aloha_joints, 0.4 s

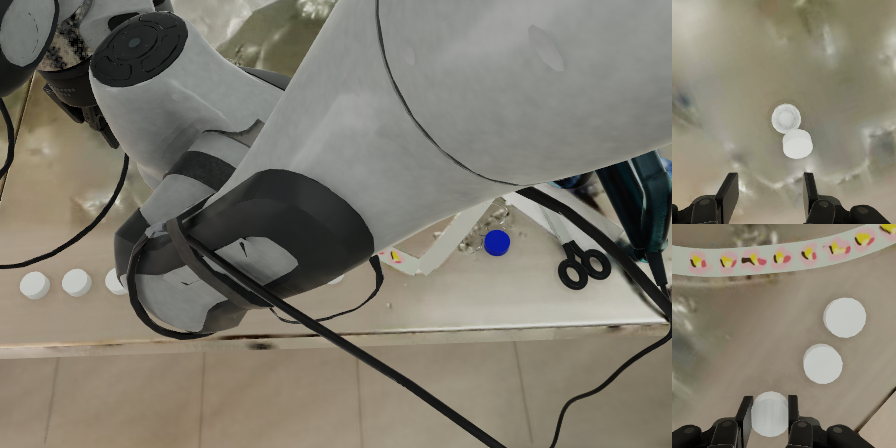R joints 73 32 -12 -111 9 144 110, 302 161 31, 2 0 -100, -81 -58 -2, 29. L joints -1 2 -11 -148 0 150 11, 438 286 83, 1 -1 -100, -41 -91 1, 52. Camera -17 8 700, 47 7 -88, -3 -99 -10
[-0.025, 0.027, -0.189, -2.576, -0.003, 2.609, 0.198, 0.58, 1.266, 0.555, -0.204, -1.945, 0.158, 2.506, 1.915, 0.33]

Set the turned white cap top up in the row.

[-0.025, 0.078, -0.185, -2.545, 0.040, 2.615, 0.184, 0.58, 1.242, 0.578, -0.180, -1.941, 0.183, 2.516, 1.882, 0.00]
